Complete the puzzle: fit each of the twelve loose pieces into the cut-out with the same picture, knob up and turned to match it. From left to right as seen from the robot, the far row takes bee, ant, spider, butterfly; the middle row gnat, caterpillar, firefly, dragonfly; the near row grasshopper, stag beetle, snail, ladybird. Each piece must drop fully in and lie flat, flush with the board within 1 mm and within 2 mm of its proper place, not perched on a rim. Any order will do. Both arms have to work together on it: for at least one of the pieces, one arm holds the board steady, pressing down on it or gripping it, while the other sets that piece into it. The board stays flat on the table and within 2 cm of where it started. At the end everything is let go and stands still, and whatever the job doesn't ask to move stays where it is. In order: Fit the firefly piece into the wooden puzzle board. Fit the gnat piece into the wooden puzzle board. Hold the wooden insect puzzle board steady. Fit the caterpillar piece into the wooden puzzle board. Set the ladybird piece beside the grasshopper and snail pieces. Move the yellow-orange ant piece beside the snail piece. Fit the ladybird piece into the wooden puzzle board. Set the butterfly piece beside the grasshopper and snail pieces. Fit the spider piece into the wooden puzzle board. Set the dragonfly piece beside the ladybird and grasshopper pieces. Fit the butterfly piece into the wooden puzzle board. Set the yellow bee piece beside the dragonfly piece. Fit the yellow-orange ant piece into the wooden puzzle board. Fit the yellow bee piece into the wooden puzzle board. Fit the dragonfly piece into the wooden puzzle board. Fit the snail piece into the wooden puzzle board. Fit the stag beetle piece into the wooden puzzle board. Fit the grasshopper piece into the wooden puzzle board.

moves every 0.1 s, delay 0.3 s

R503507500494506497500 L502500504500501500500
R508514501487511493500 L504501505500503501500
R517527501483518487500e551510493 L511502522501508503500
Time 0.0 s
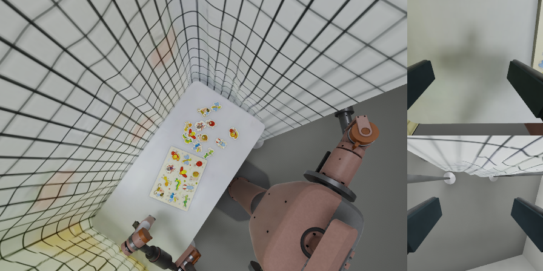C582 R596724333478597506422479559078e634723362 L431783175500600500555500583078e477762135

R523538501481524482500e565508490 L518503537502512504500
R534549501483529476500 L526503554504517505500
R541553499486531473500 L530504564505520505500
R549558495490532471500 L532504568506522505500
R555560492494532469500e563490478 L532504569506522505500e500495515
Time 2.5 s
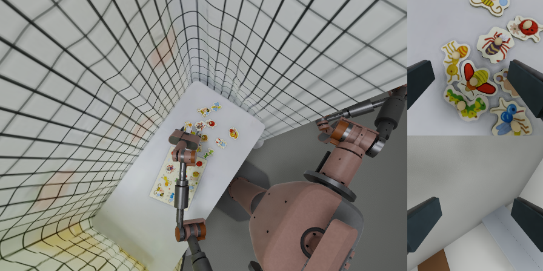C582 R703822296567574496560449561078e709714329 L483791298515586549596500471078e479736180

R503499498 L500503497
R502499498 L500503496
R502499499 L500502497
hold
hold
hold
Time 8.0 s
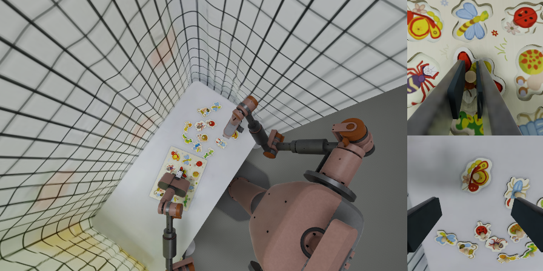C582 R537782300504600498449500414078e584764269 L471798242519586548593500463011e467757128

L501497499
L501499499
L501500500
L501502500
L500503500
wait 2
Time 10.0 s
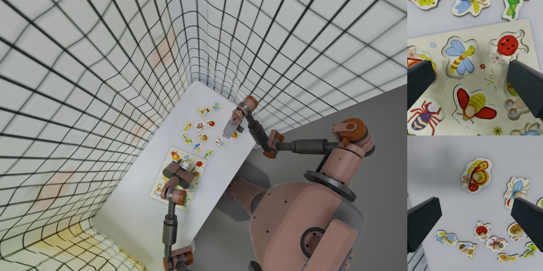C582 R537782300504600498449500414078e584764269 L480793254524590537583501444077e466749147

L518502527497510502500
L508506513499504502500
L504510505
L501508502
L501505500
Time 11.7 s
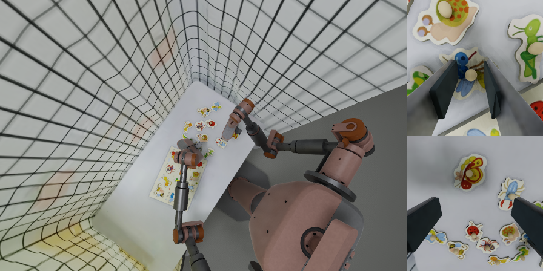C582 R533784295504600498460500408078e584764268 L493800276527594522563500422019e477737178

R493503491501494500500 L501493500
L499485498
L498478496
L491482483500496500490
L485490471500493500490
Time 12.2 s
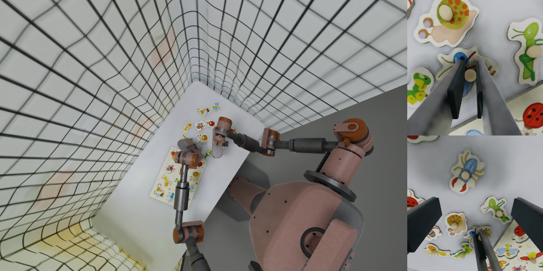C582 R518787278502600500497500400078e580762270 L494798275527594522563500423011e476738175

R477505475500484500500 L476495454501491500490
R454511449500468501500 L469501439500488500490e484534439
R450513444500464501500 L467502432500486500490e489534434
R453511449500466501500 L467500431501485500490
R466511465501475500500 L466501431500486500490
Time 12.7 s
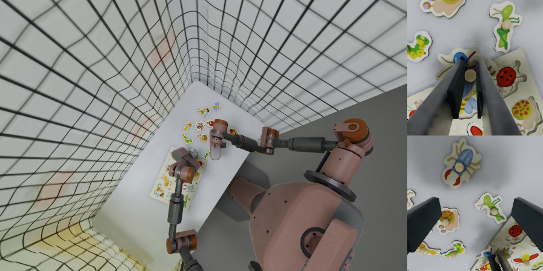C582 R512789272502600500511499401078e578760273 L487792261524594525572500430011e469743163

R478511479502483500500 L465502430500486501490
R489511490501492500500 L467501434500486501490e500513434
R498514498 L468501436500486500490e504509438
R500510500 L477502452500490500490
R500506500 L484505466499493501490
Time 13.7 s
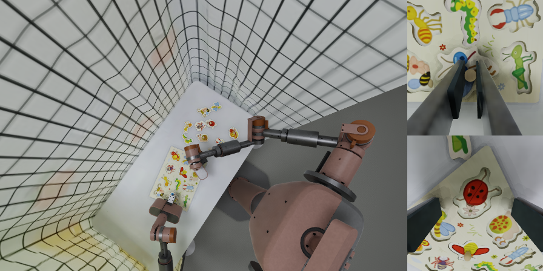C582 R493798251500600500555500417078e564747284 L461795208512593534594501465011e467757109

hold
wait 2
R502505502 L500500499
R504510503 L500500499
R504509502 L500501498500501500490
R502507501e508509489 L499501497
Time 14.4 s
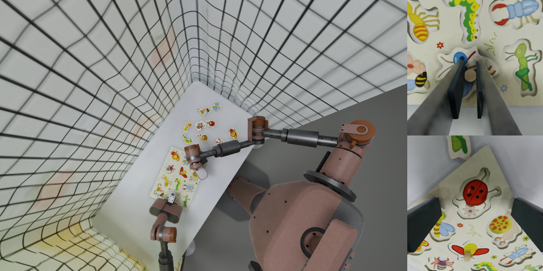C582 R493798250500600500555500417078e564747283 L461796207512593533594501465011e467758108

R500505500e506508488 L499502498500501500490
R500503499 L500503499
R501503500 L500504499
R500502500 L500505499
R500502500 L500505499
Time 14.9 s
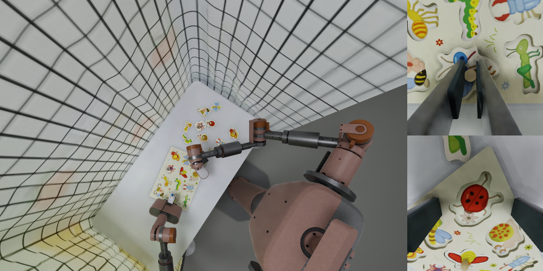C582 R494801251500600500557500418078e566750281 L460797207512594533593501464011e467758108

R501502500 L500504500
R501502500 L500502500
R500502500
R500502500
R500502500
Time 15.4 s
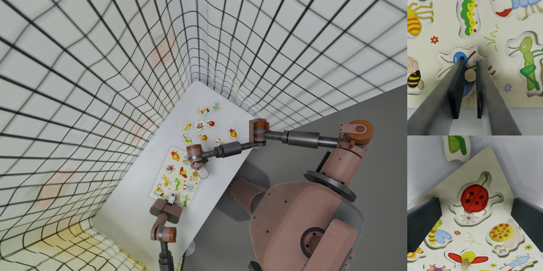C582 R494801251500600500557500418078e566750281 L460799207512593533593501464011e468758107

R500502500
R501503500
R501503500
hold
R500502500
R500502500
R501502500
R501502500
R500503500
R500502500 L500500500500500500540
R501502500 L500500500500500500540
R500502500 L500497500499500500540
L500494500499500500529
R501502500 L501488502500500500516
R501502500 L501480506
R500499500500504500500 L504485523
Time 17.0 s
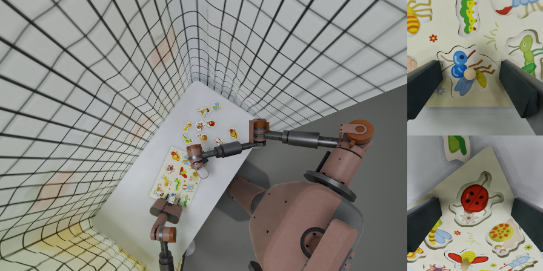C582 R494801251500600500557500418078e566750281 L460799206512594533593500464067e468758108

R500496500500506500500 L507492539500499500500
R501486502500504500500 L513497559500498500500
R501476503 L516498574
R505480518500509500500 L517499580501498500500
R509487533500518501500 L518499583
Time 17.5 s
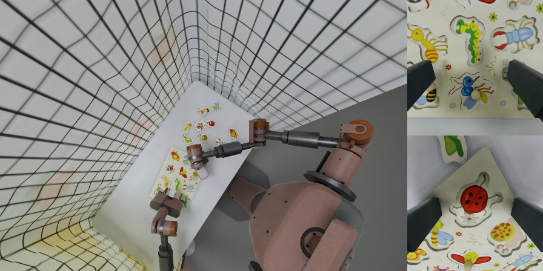C582 R494800251500600500552500415078e567750281 L463793221512594532594500466077e467756124

R514494553500527501500e522523484 L518499582500498500500
R519499565499535500500 L518498582500497500500
R523501573498536499500 L516499577
R523501575499535500500 L515499573500498499500
R522501571499531500500e506504493 L513501555e511461546
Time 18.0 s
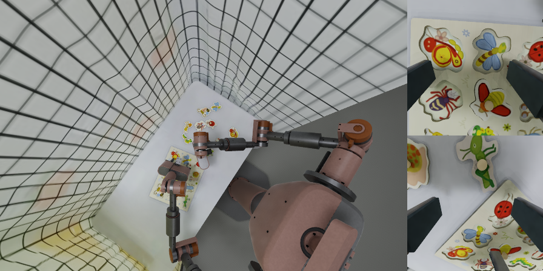C582 R498793268499600502524502403078e570754280 L470793259511594533595500470077e472750156

R521501565499528500500 L509502537500499500500e499463530
R515504547499520500500 L503506518
R509506530499512500500 L500510505
R504510514500505500500 L500508501
R501514504 L500506500
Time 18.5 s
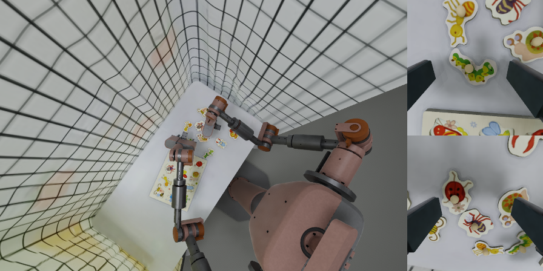C582 R509793305500600500469500405078e576758277 L477794288510593535596500472077e478733181

R501511500 L500502500
R501506500
R500503499e499499494
Re498498494
hold
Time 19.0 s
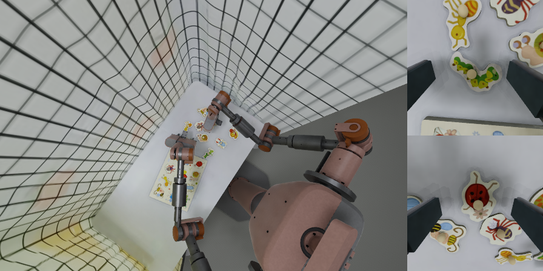C582 R511798310500600500462500408078e576759276 L476796289510593534596500472077e478732182

hold
hold
hold
R499504500500501500460 L500508499500500500460
R498509499500501500460 L500515499500500500460
R498507499500500500460 L500512499499500500460
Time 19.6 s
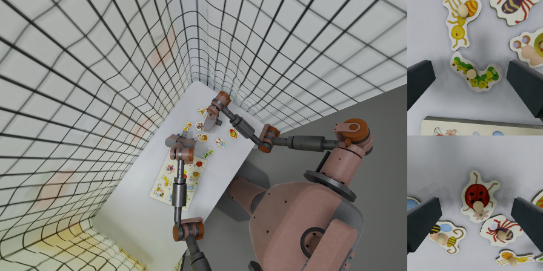C582 R511799310500600501461501408078e576758275 L476796289510593534596500472077e478732182

R500504499500500500464 L500506500499500500465
R500502500500500500480 L499502500500500500480
L499500500500500500495
L500496500
L500493500
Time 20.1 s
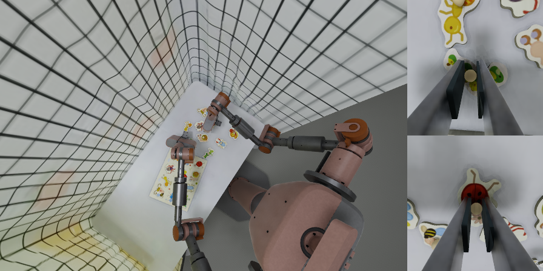C582 R511801310500600501461501408011e577759275 L477800289510594534596500472011e478732182

L500485499500498500500
L499478498
L497482489501489501490
L495489480501480500490e497524479
R500497499 L494495469500472501504e502534472
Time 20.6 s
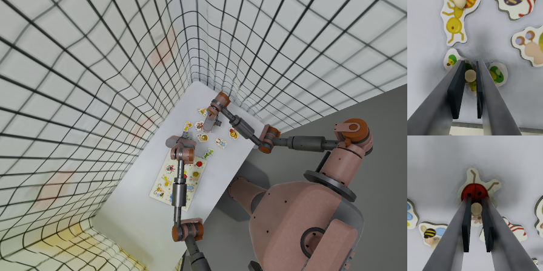C582 R510801310500600501461501408011e577759275 L477796288510594533596499474011e477734179

R500493499500499500490 L494500460500462500500
R499487498500498500490 L493501456501460500490
R497483496500498500504 L493501455500459501490
R490487482500492500500 L493501454500458501490
R484494468500486500490 L492501454500458501504
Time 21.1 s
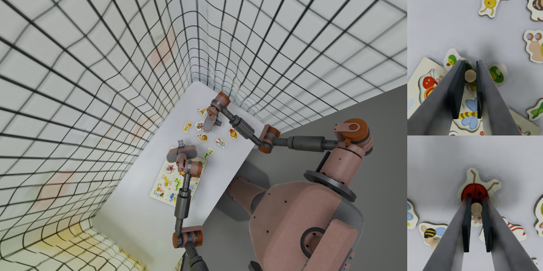C582 R511800310500600501462501408011e577759275 L473792274492594534596499527011e477744170

R476498452500479500490 L493501454500458500490
R471499443500474500504 L494501454500458500500
R471499442500472500500 L494501455500458500490
R473499446501473500490 L493501454499458499490
R481503462501481500490 L494500457500460499504
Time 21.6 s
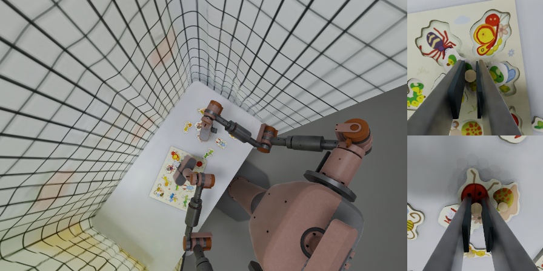C582 R503796294500600499484499401011e574756275 L468793249469593517546500589010e486757162

R488506477501488500504 L494500459500462500490e506504497
R494510489501494500500 L496502469499472500500e496501495
R498513497500499500490 L496503480499482500504
R500510500 L498507490500491500500
R501506500500500500504 L500511496500497500490e490500492
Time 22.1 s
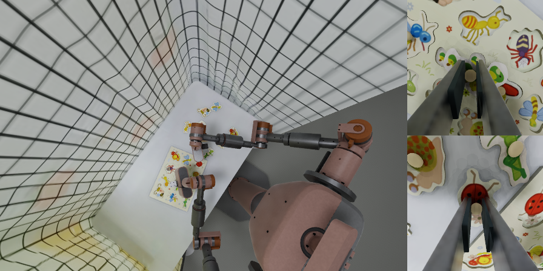C582 R492798272500600499520499402011e568752278 L465793227466594491473499596010e496763161

R501502500 L500509498e485498493
R500501500500500500490 L499505499
L499502500
R500499501500500500504 L500501500500500500504
L500500500500500500490
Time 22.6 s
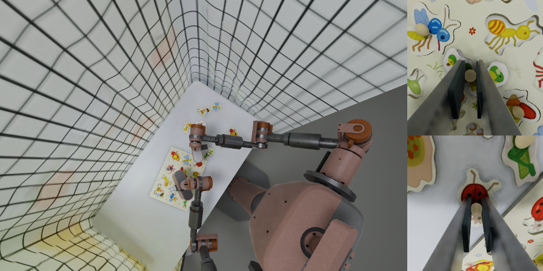C582 R492801272500600499520499402011e569752278 L464797222468594487461500592010e493763158

R500499500501500500490
L500502500500502500504
R500500500500500500504 L500504501500504500490
L500505501
R500500500500500500490 L500505500e492498496
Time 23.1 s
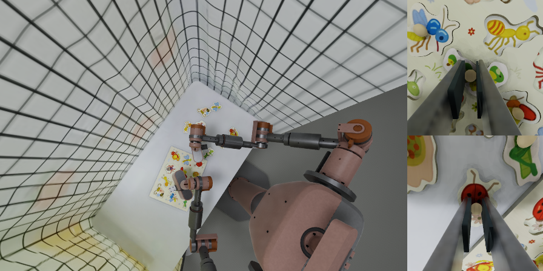C582 R491801272500600500520500402010e569752278 L464797222468594487461500592011e492763158

L500503500e492498497
R500500500500500500504 L500501499499500500504
hold
R500500500500500500490 L500500500500500500490
hold
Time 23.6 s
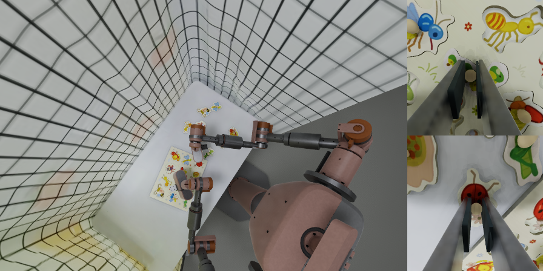C582 R491801272500600500520500402011e569752278 L464799222468594488464500593011e490763157

R500500500500500500504 L500500500500500500504
R500496500500499500540 L500497500500500500540
R500493500500499500540 L500494500500500500540
R499485502500500500540 L501488502500502500540
R498478503500500500528 L502483504501504500528
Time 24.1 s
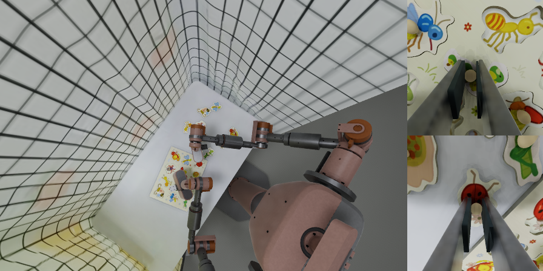C582 R491801272500600500520500402020e569752278 L464799222468594488464500593019e490762157

R493483515500504500513 L506487513501513500513e489492503
R489490526500508500500 L510494521500522500500e487492502
R485496540500512500500 L516497531500533500500
R481499551500515500500 L519499537500540500500
R481499553500515500500 L520499540501542500500
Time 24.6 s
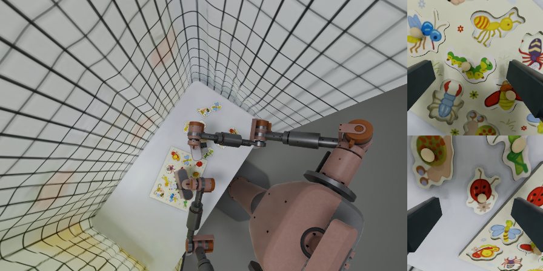C582 R490794276500600500518500402078e566749281 L466794226467594492477500597077e487760159

R481499551500514500500 L521500541501542500500e497496504
R486502537500510500500 L522500541500543501500e502498506
R491503524499507500500 L522499541501542500500
R496507512499503500500 L522499541501542499500
R498510503 L522499541500543500500e499490513
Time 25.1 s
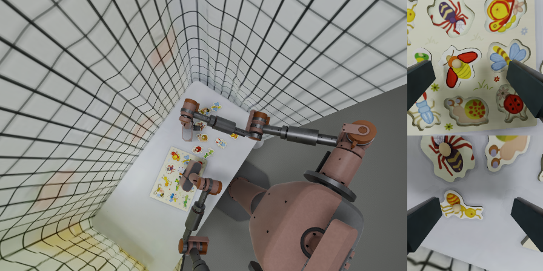C582 R481794301501600501493501400078e559739287 L476793246470594518552500586077e481755160

R500509500 L520499539500540500500e505492516
R500506500 L520500537500536499500
R500503500 L515501527500527499500
L508502518500517499500e506496511
L504507509500508500500e512505505
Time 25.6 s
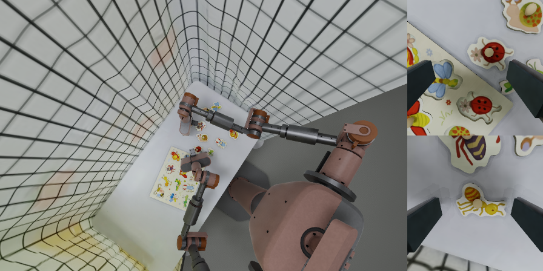C582 R479797306500600500489500401078e558736289 L489793267492594534598501521077e480751166

L502509504
Re499500493 L501509500
Re499500493 L500506500
L500502500e506505499
Le506505499
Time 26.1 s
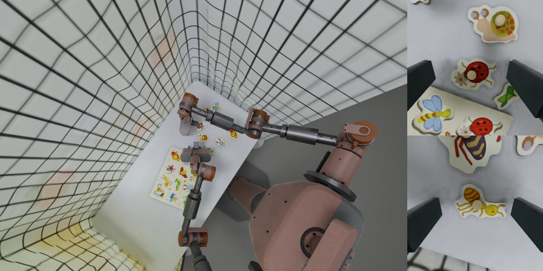C582 R479798307501600500488501401078e558736289 L492795274500594535600500499077e482748170

hold
hold
hold
hold
hold
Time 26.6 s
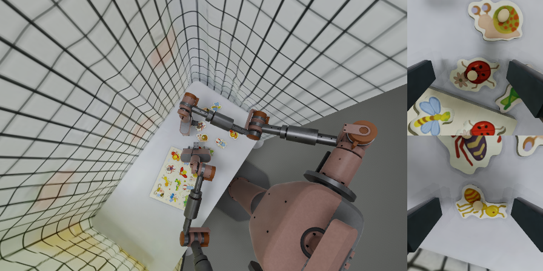C582 R479798306501600500488500401078e558736288 L492797274500594535600500499077e483750170

R498506499500501500460 L501506499500501500460
R497512498500501500460 L502512498500501500460
R498509499500500500460 L501510499500500499460
R500504500500500500464 L500505499500500500465
R500502500500500500480 L500502500500500500480e506505499
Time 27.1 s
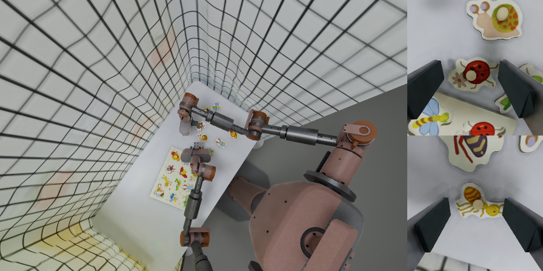C582 R478800306500600500488500401042e557736288 L492798274501594535600500499041e484750170

L500501500500500500495e506504500
R500497500 L501497500
R501494500500499500500 L500493500
R500489495500497500490 L500485497
R499484491500497500490 L500479493
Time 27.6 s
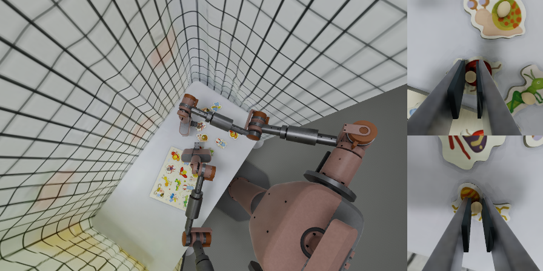C582 R478801306500600500488500401011e557736287 L492799274501593535600500498011e485752169

R499489472500491500490 L501483475500504500490
R498495456500485500490 L503490458500507500490
R499502457501484500490 L503497456501507500490
R500507464501486500490 L502504459500506500490e500521466
R501511481501493499490 L501509475e508517479
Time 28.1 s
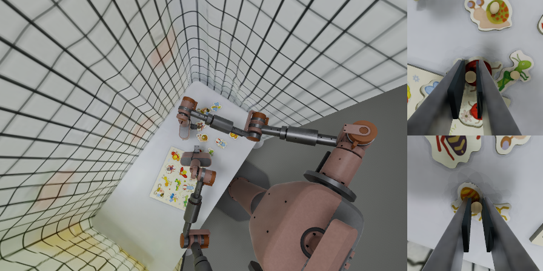C582 R477796298499600499497499400011e557736286 L492792267501594535600500495011e483752166

R501514495 L501512491
R500510500 L500508498
R500506500 L500505499
R500503500 L500502500e506504500
R500501500 Le506504500
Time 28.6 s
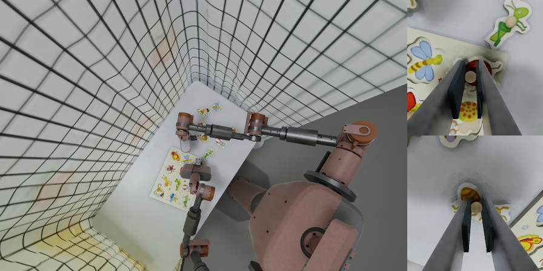C582 R477800284500600500514500401011e558738285 L494795253504594535599500488011e482760154

hold
hold
hold
L500503500
L500506500
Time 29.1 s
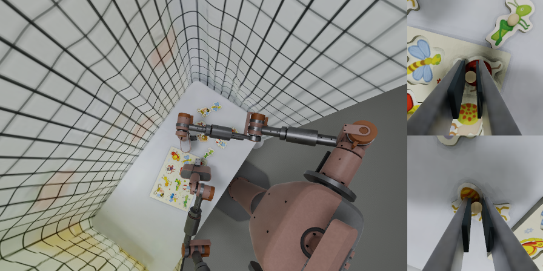C582 R477801284501600500514500401011e558738285 L494796253504594535599500488011e484761153

L500507500
L500507500
L500504499
Le506503500
Le506503500
hold
